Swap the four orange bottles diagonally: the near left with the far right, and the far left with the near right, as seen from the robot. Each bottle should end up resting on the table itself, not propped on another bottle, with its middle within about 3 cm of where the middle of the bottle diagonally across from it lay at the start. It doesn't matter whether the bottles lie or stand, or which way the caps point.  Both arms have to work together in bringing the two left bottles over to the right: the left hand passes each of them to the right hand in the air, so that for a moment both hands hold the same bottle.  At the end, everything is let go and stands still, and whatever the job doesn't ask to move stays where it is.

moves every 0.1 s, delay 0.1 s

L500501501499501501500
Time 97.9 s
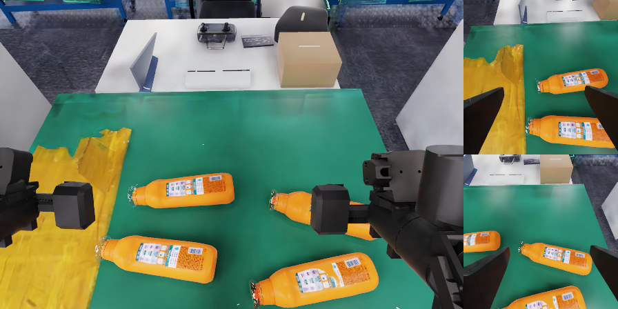C554 R549596302500564577600499501086 L429601306505567574600499494086

L501503505498503503500
L502505510496506506500
L502508516494508510500
L503512520492512512500
L504517524489515514500
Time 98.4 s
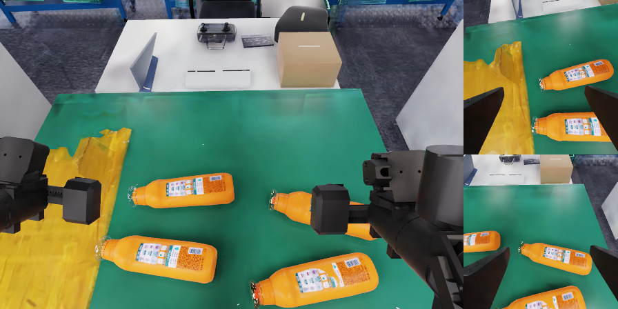C554 R549596302500564577600499501086 L429604311505573568598508484086

L505521527488517516500
L505526528487519517500
L506531529486522516500
L506535529485524516500
L506540527485525515500
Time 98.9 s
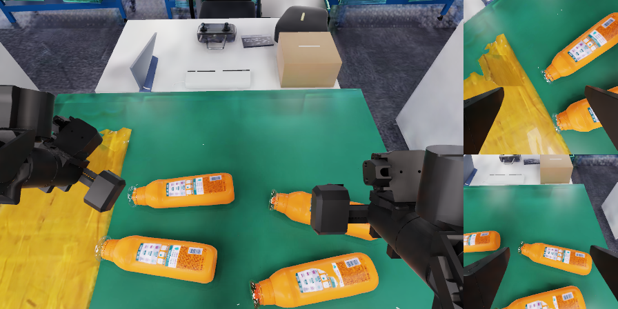C554 R549596302500564577600499501086 L431618324503588548582525449086

L507543525485526514500
L506545522485526513500
L507546519485526511500
L506546515486525510500
L505544512487524508500
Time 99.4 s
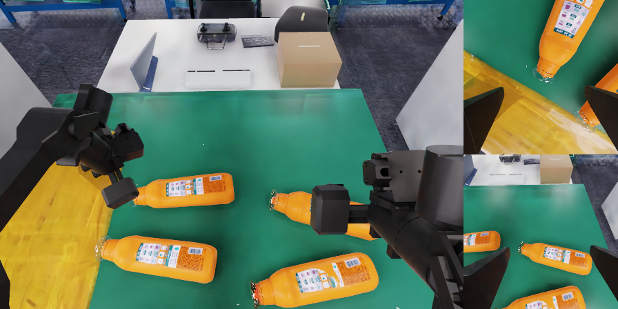C554 R549596302500564577600499501086 L434641334500598522545519413086

L505540508488522506500
L505536505490519504500
L503529503492515503500
L502521502494511502500
L502512501496507501500
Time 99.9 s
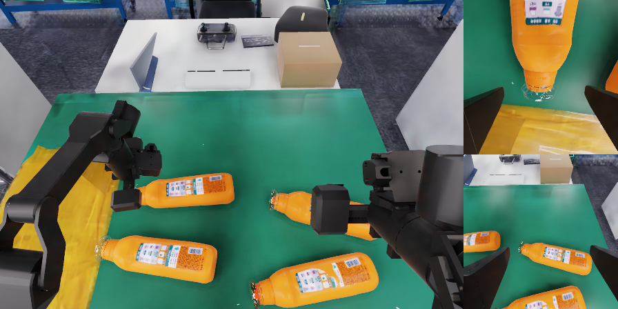C554 R549596302500564577600499501086 L435658336497600505514505401086

L501504501
hold
L500498501
hold
hold
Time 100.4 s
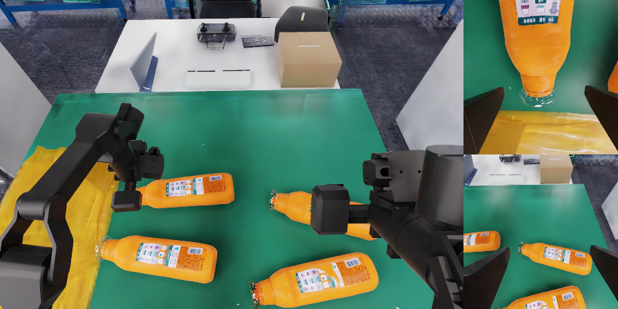C554 R549596302500564577600499501086 L436661336497600501509501400086

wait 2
R499501500
R498504501498501502500
R495510502496503505500
R492514502495504508500
R489518502493505510500
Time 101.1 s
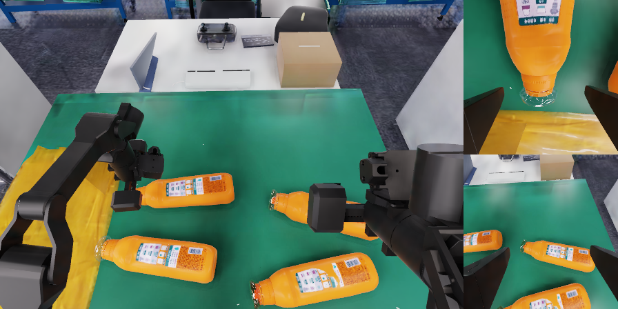C554 R548599302499567574600503499086 L436661336497600501509501400086

R488522501491507511500
R485525501489508512500
R483528500488509513500
R482531499486511514500
R481533497485513514500
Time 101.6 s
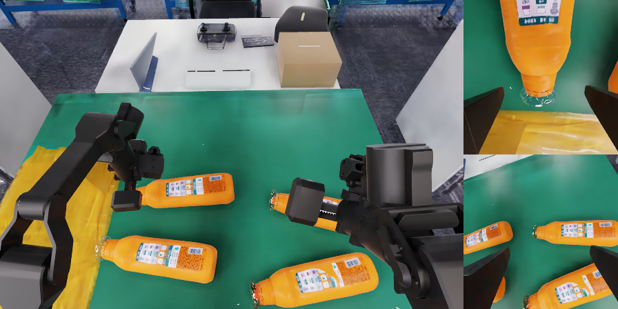C554 R541611302494578562596521482086 L436661336497600501509501400086

R481534495484515513500
R480535493484516512500
R480536490483517510500
R480536488482518509500
R481534487482519508500
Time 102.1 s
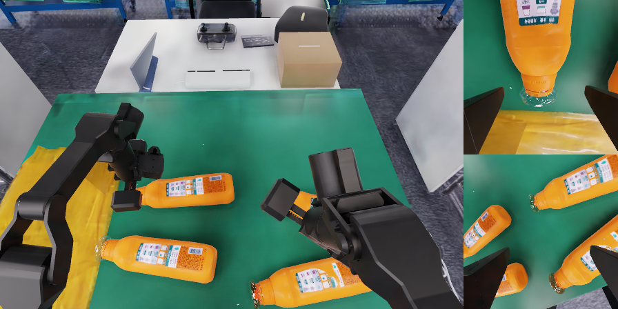C554 R531628299491591540581530450086 L436661336497600501509502400086

R482533485483519506500
R483532483483519504500
R485531482484519502500
R486528482484519500500
R487526481486518499500
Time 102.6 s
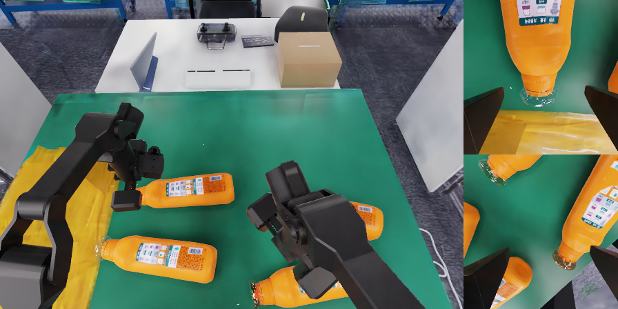C554 R522644291493599514557515419086 L436661336497600501509502400086

R489523481487517498500
R491521483488516497500
R492518484489515496500
R494515486492513496500
R495513487493511496500
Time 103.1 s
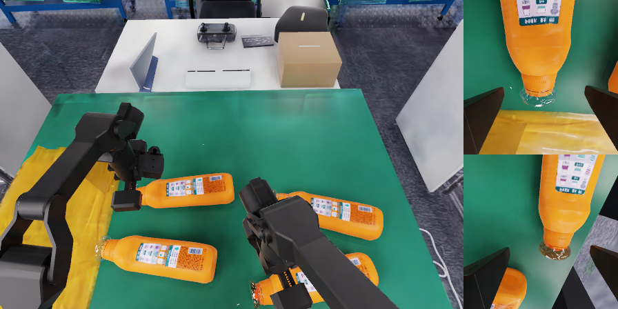C554 R517654282500600494531494405086 L436661336497600501509502400086

R496510490495509497500
R497507493496506498500
R499504496498503499500
R500502498
hold
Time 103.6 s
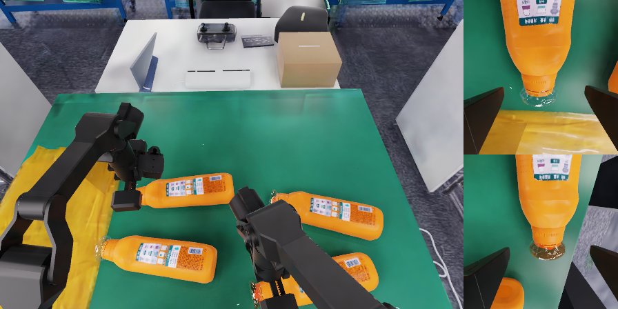C554 R516658278503599487520487403086 L436661336497600501509502400086

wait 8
R500506499500500499488 L500506501501499500488
R500512498500500499488 L499510502502499500488
R500515497 L498513503
R500510499 L498509502
R500511499500499500500 L499508501501499501500
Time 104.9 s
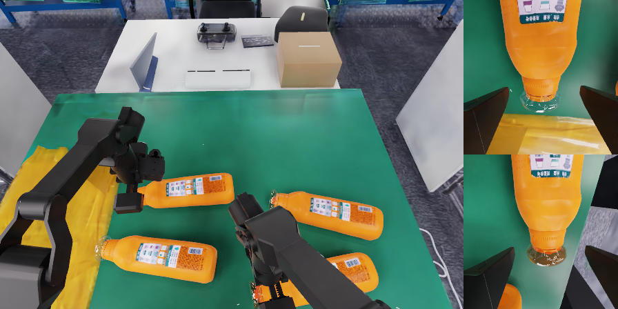C554 R516662277504599487520486403075 L435664337497600503509503400075

R500513499 L499512501
R501516498 L498513502501499500500
R500510499 L498508502
R500510498 L499510501
R500512499500499499500 L500511501
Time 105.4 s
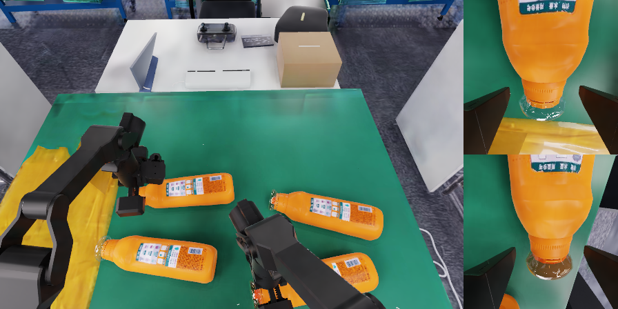C554 R516668277504599487521487403073 L434669337496600505510505401074

R501515497 L500513501
R500511498 L499510500
R501511498 L499509500
R501513499 L500511501
R501515499 L500514501
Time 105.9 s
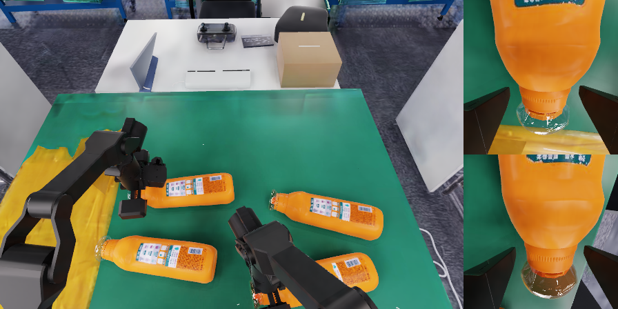C554 R516673276505599487522486403073 L434674338496600505511505401074

R500510499 L499510501
R500504499500500500460 L499504500501500500460
R500501500500500500460 L500501499501500500460
R500501500500500500460 L500501499500500500460
R500500500500500500460 L500501499499500500460
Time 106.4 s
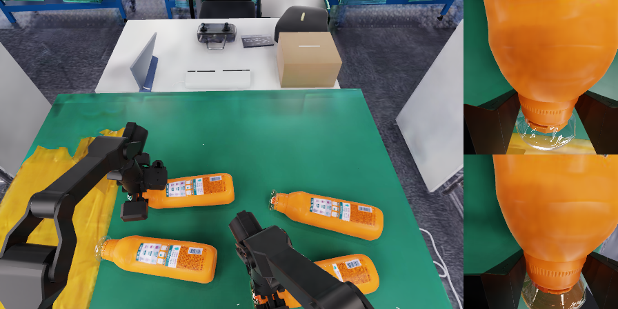C554 R516677276505599487522487403046 L434677338496600506511506401048

R500500500500500500460 L500500500500500500460
R500500499499500500460 L500500500500500500460
R500483500 L500491499
R500467500 L500480500
R501462500501495501490 L500475501505501502490
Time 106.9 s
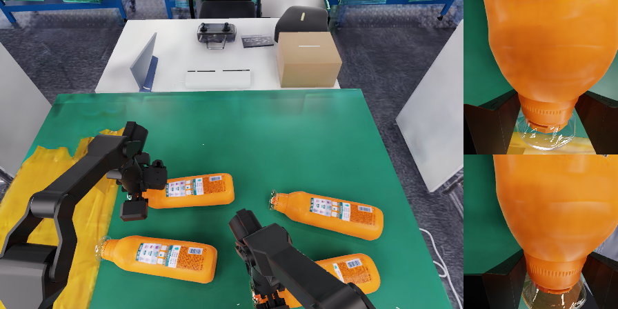C554 R516673276504599487522486403045 L434675338496600505511505401048

R502467500502491501490 L499476500510501503490
R505474501503486500490 L496481499515502505490
R507479503504484501490 L492482499517502506490
R511480505504483501490 L487481497518502506490
R514478506503483501490 L485478496518502506490
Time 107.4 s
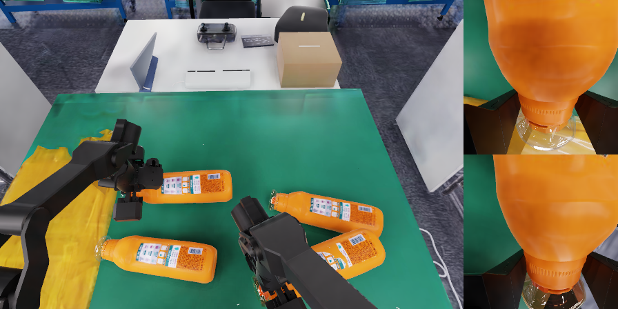C554 R518659277505600492540491409045 L432665338490596526506526404048

R518475508503483501490 L481476494519503506490
R521473508504483501490 L478475493519503506490
R526471510504483501490 L473473491518502506490
R528469512504483500490 L469471490518502506490
R532467513504482500490 L465468488519502506490
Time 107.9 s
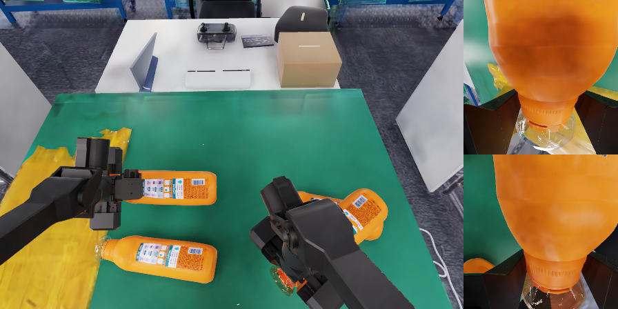C554 R529646281503600498565497424045 L421653335483582555498556417048

R534465514504482501490 L463467487519502506490
R538464515503483501490 L461466485518502506490
R539463516503484500490 L459465484517502506490
R535468515503486500490 L463469486514502506490
R532472513502488501490 L466473487512502505490
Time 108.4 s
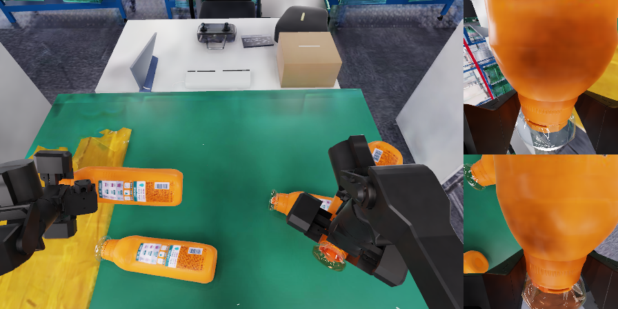C554 R547629289501600505584502446045 L402637329479559578489578438048

R517484507501493501490 L482485493507502503490
R505494502 L494495498
hold
hold
hold
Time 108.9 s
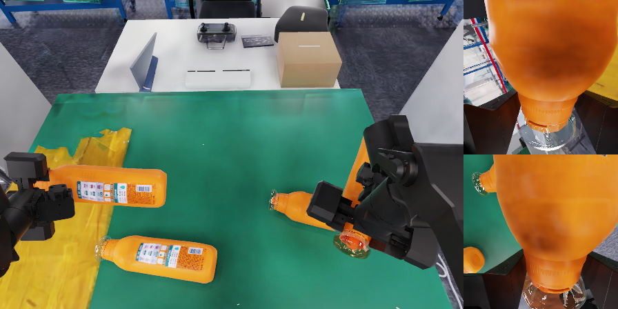C554 R553623291499600506589503454045 L395632327480551583485582446048

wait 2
R498501503500498499490
R492505511500492499490
R484511522500483498490
R474517532501475496490
R464524539501468495490
R454529542501463495490
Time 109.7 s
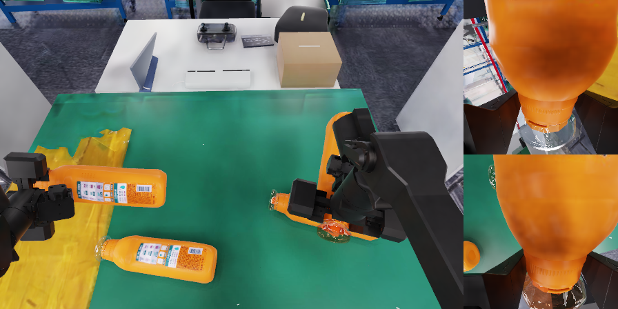C554 R545629301501600507598500478045 L395632327480551583485582445048

R446535541500460495490
R438541537500459494490
R434545532501458494490
R432546525501459494490
R434545517501461495490
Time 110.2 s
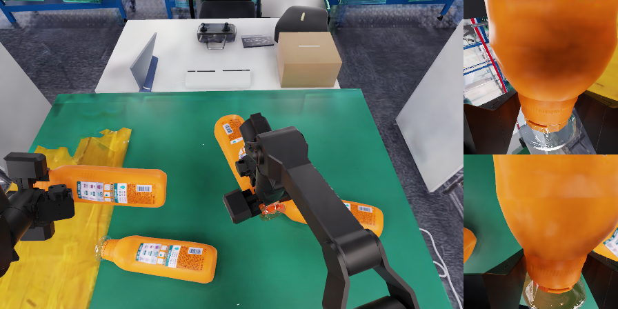C554 R515649319504600509588492547045 L395632327480551583485582445048

R440543509501466495490
R449537503501471496490
R462529500501478497490
R477517500501487498490
R492506501501495499490
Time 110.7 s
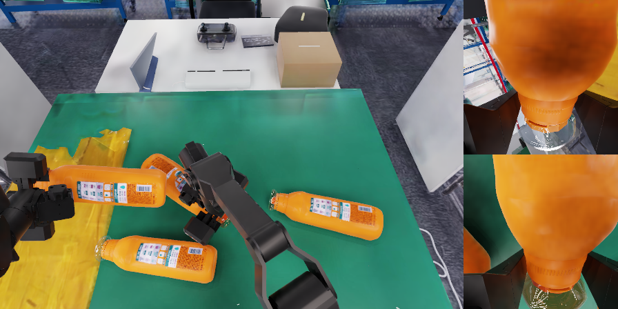C554 R490668322505599512553487584045 L395632327480551583485582445048

R499500501
hold
hold
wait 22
R498502505
R498505509
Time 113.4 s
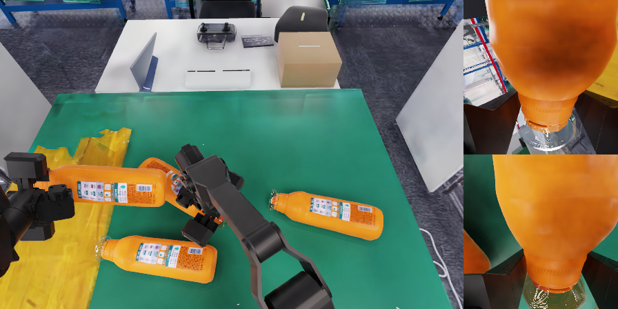C554 R489669322505599513551486585045 L395632327480551583485582445047

R497506510
R498508509
R498509508
R499511507
R499511504
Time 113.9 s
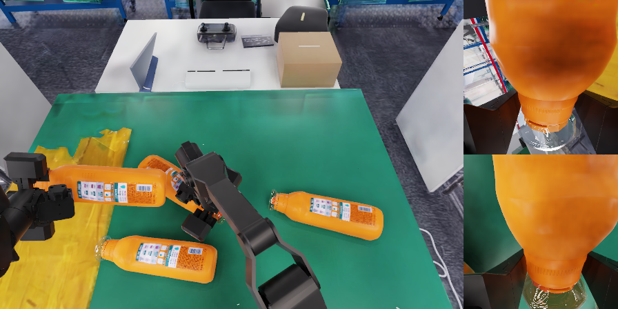C554 R488673327505599513551486585045 L395632327480551583485582445047

R499512502
R499507502499500500530
R500504500499500500530
R500501500500500500529
R500501500500500500509
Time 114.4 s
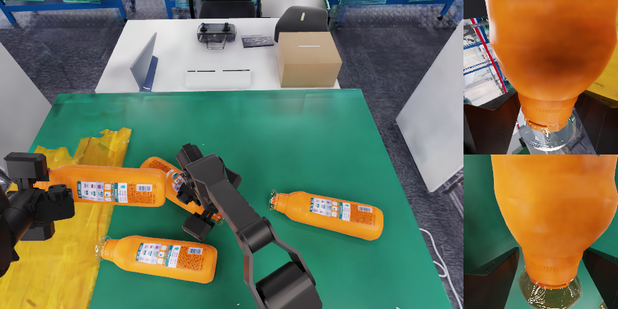C554 R488676328505599512551487585071 L395632327480551583485582445047

hold
hold
R500502499
hold
hold
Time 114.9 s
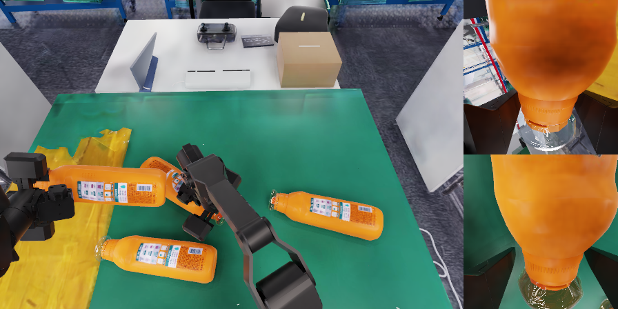C554 R488676328505599512551487585074 L395632327480551583485582445047

R500484498500500501512
R499469495500500501512
R501457491498502507505
R504455485495504512500
R509456480494504513500
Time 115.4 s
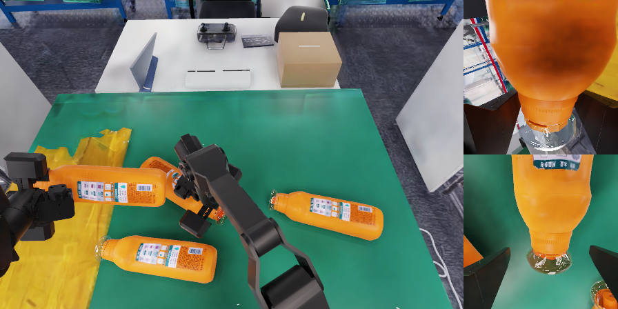C554 R487666326502599511552489585085 L395632327480551583485582445047

R513457477495504511500
R514457474496503510500
R516458473496502509500
R517459472497502508500
R517461471497502507500
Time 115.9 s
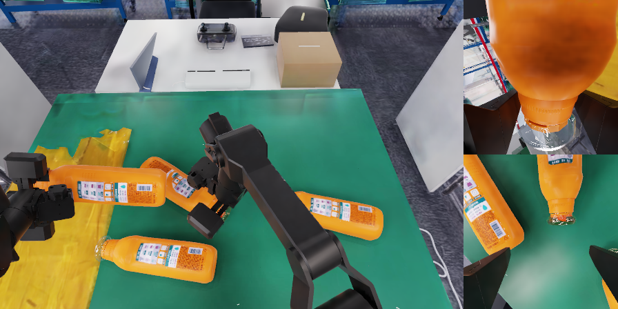C554 R494642314482598503559508581085 L395632327480551583485582445047

R518461472497502507500
R518461471497502507500
R517465473497502506500
R515470476498501505500
R508483487
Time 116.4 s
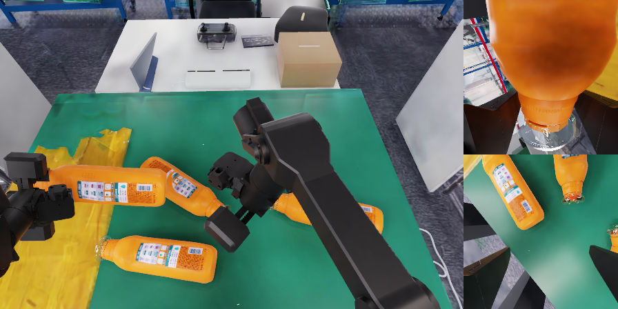C554 R503623300471596500560519578085 L395632327480551583485582445047

R503494496
hold
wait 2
L510501503501502499490
L534504510503509497490
L567510516506518494490
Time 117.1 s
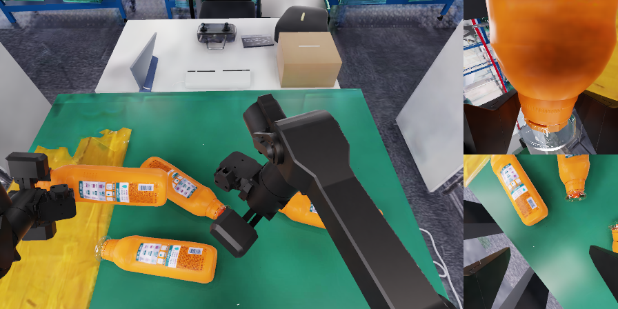C554 R505620298469595499560520578085 L396632327480551584485583446047

L596513515507525492490
L615513505508530490490
L623512491508532489490
L619512477506532489490
L604509468504529490490
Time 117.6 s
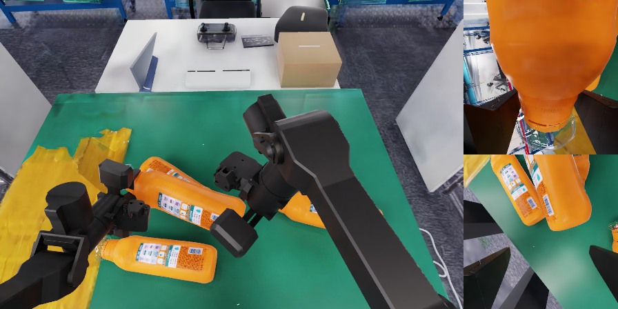C554 R505620298469595499560520578085 L449638329530539587478592466047

L579507467503524492490
L547504476502515495490
L518501490501506498490
L503500498
hold
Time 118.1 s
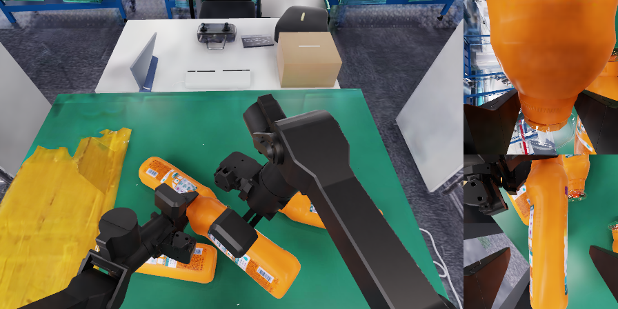C554 R505620298469595499560520578085 L477641318557532576479595476047

hold
hold
hold
R499507499 L501494501
R498512498501499499500 L502488502
R498509499 L501490502
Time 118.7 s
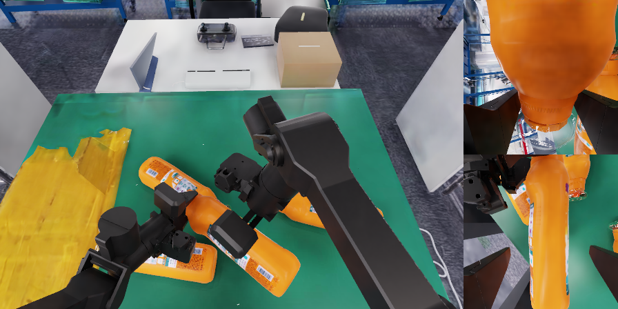C554 R504621298469595499560520578085 L477640318557532576479595476047

R499508499 L501490502
R499511499 L501487502
R499512498 L502488502
R498511498 L501488502
R499512498 L501487502
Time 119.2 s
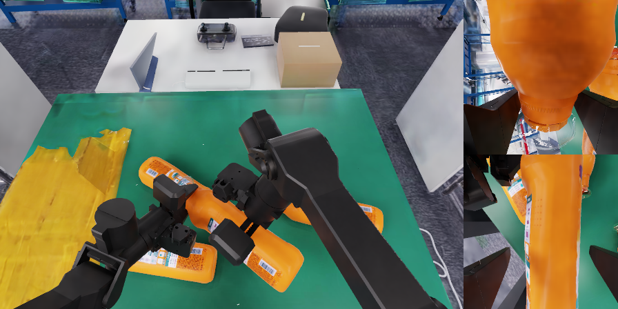C554 R504627297470595499559519579085 L478635319557532576479595476047

R499510499 L502487502
R499505499500499500460 L501494501
R500501500501499500460 L500498501
R501500500501500500460
R500500500500500500460
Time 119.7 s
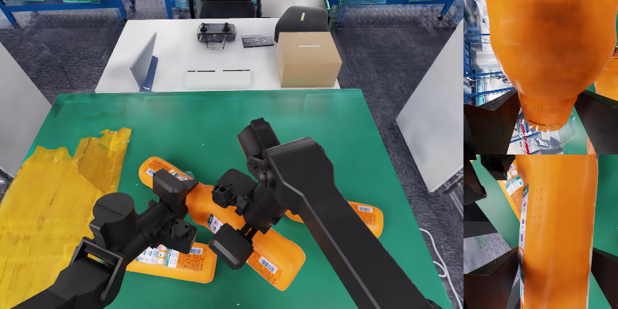C554 R503630297470595500559519579064 L478631320557532576479595476047

R499500500500500500460
R500499501500500500460
hold
hold
L500500500500500500528
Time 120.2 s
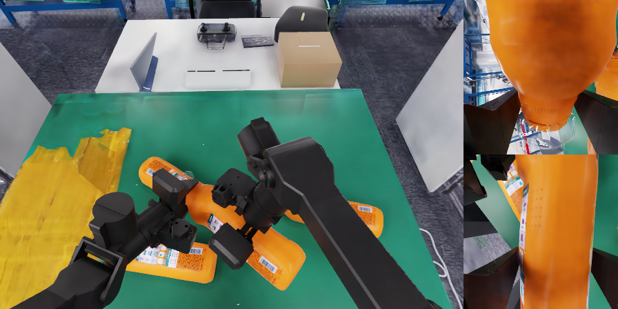C554 R503630297470595500559519579063 L478631320557532576479595476047

L500500500500500500528
L500500500500500500526
L500500500500500500506
hold
hold
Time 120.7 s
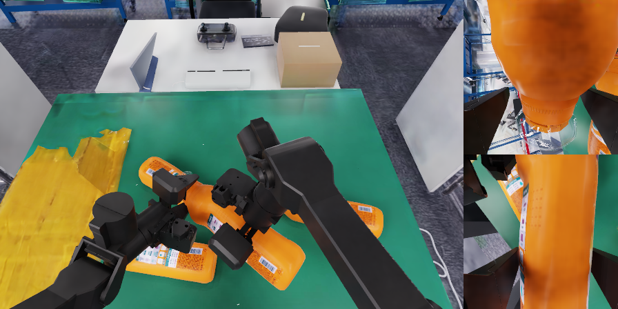C554 R503630297470595500559519579063 L478631320557532576479595476075

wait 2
R500491500 L492491489500500500511
R500481499 L484482478499500500511
R500474499 L478476470499500500506
R500472499 L476475467
R500483500 L486485480
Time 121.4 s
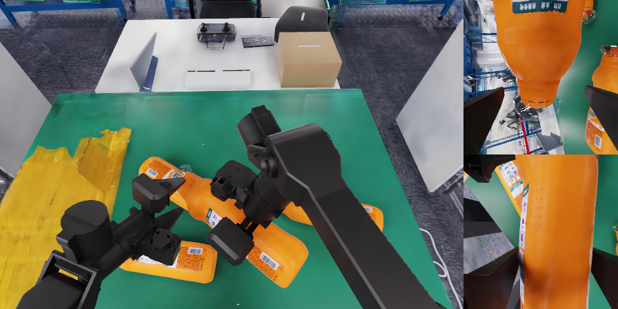C554 R503622297470595500559519579063 L472623312557532576480595475086

R501495500 L495496494
hold
hold
hold
R502502501
R509509504501499499490
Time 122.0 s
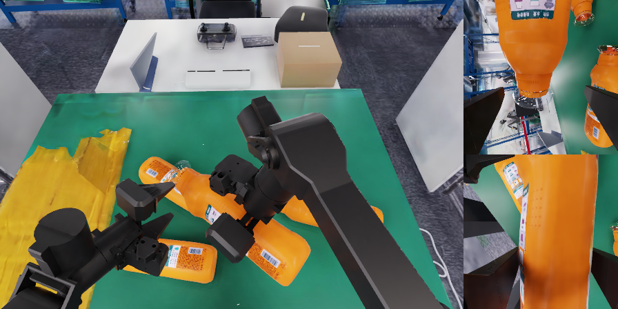C554 R503619297470595500559519579063 L469620308557532576480595475086

R519518508503497498490
R528527510504495498490
R535534509505494497490
R541539507505493497490
R546543502505493496490
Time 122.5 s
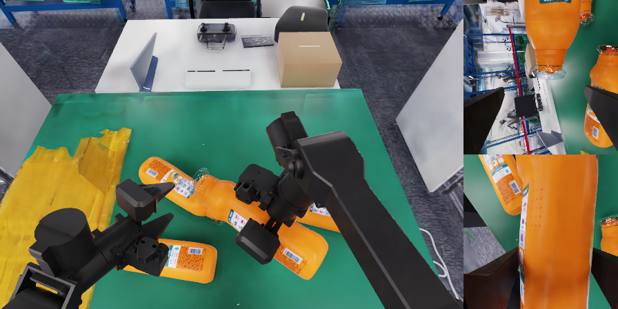C554 R514629300472596502555514583063 L469621308557532576480595475086

R549545496505492496490
R548546490505492495490
R545544485505492495490
R541541481504493496490
R535536478503493496490
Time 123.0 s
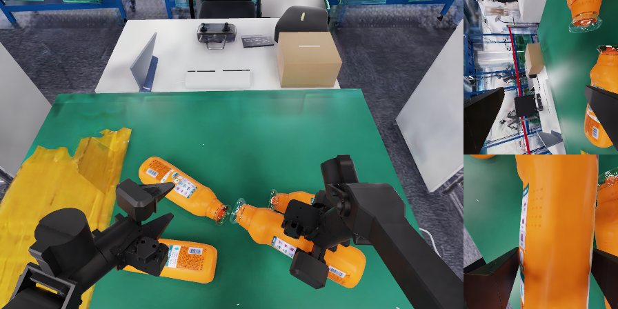C554 R539653296478597508543502590063 L469621308557532576480595475086

R527529479502494497490
R519521483502496497490
R511513489501498498490
R504505495
hold
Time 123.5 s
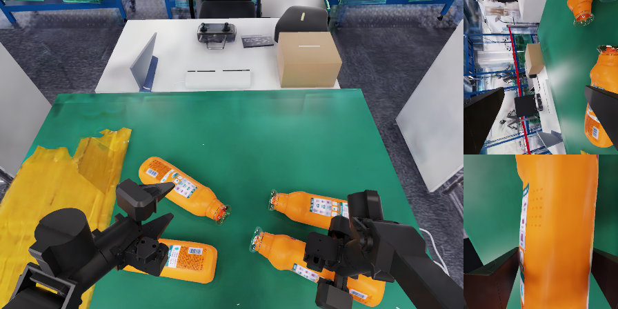C554 R549664288482598509536498593063 L469621308557532576480595475086

hold
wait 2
R501502496
R502504492
R502506490
R502507491500499501490
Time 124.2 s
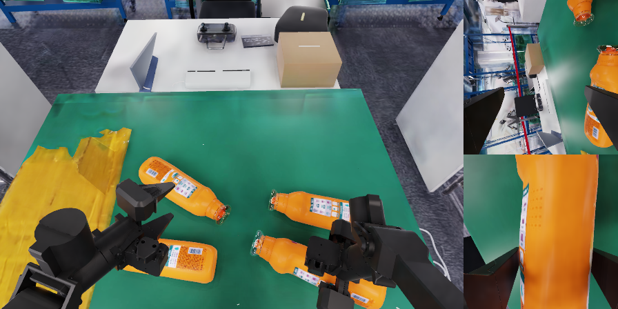C554 R550665286482598509536498593063 L469621308557532576480595475086

R502509492
R501509492
R501510494
R501511496
R500512497
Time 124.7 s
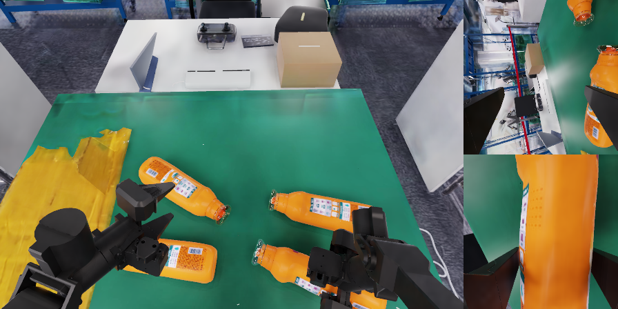C554 R551670282481598510535498594063 L469621308557532576480595475086

R500512498
R500508498499500500524
R500505498499500500524
R499504499499500500523
hold
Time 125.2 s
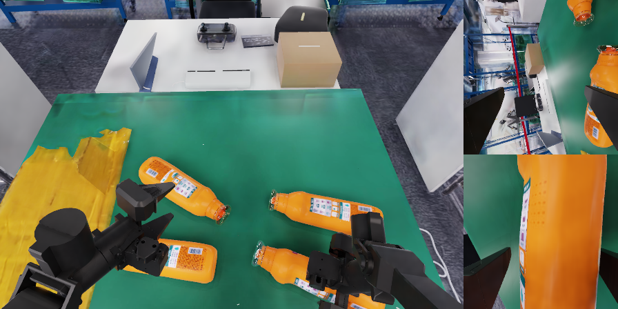C554 R551673281481598510535498594086 L469621308557532576480595475086

hold
hold
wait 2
R503485497
R506470496
R506459503500498500500
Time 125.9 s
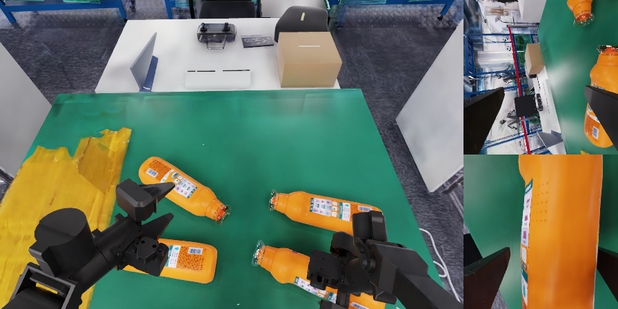C554 R551670281481598509535498594086 L469621308557532576480595475086

R504456511500495500500
R500462522501495500500
R496471527501496500500
R496486518
R499495506
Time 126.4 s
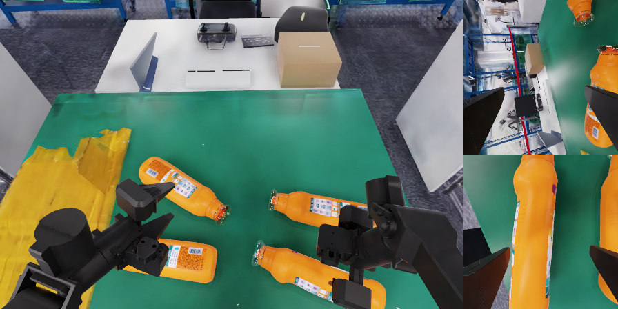C554 R552652289480598509529497596086 L469621308557532576480595475086

hold
hold
hold
L498502501499499501500
L493510504495497502500
L486519509491494504500
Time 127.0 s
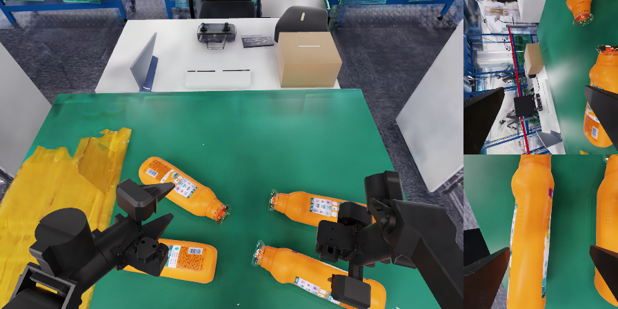C554 R552652290480598509529497596086 L469621308557532576480595475086

L477529512486491507500
L470537511481489509500
L464542508478487510500
L460545503476486510500
L456546497474486511500
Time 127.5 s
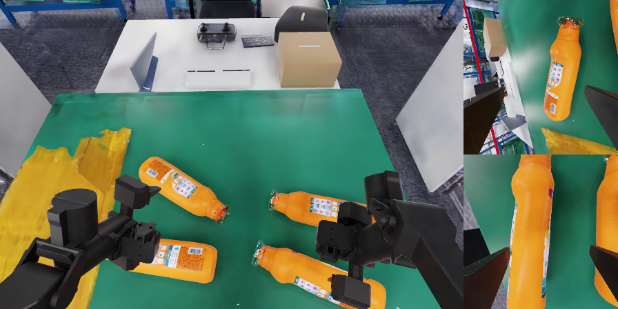C554 R552652290480598509529497596086 L455638312537562570475579444086

L455543491473486511500
L455539484473487511500
L458533479474488510500
L462527477475490508500
L467521477478492507500
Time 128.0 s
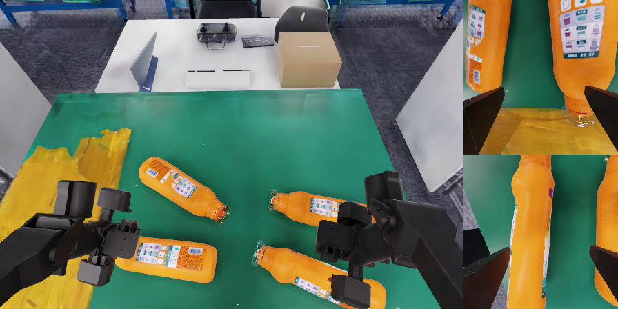C554 R552652290480598509529497596086 L433656304509592539480540411086

L473515479482493506500
L481509483487495504500
L489505490492497502500
L496502496497499501500
hold
